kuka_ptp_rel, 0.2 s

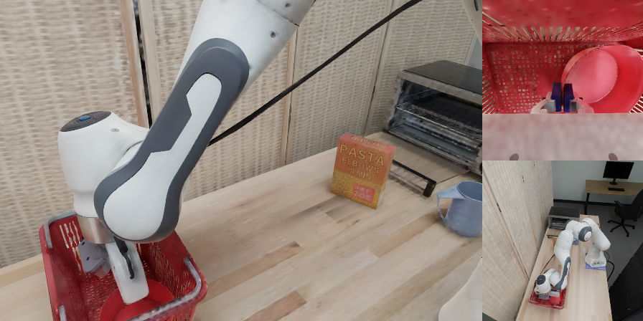R joints 31 36 17 -115 -10 145 12, 379 445 53, -11 -1 -99, -99 5 11, 2. Camera -77 519 560, 72 -47 -51, -55 -84 1

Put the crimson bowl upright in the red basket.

PTP_REL {A1 0.01, A2 0.04, A3 -0.01, A4 0.05, A5 0.00, A6 -0.06, A7 -0.01}
GRIP(0.0)
